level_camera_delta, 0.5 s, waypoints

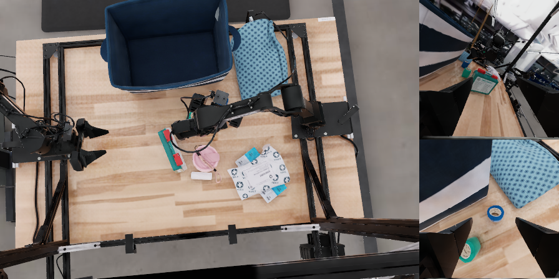R 31 1373 371, 13 80 58, 94 8 -32, 80. L -333 1275 220, 99 -1 11, 9 -53 -84, 80. Camera 1479, 0 98 18, 100 0 0

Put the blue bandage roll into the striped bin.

R498525497500512491500
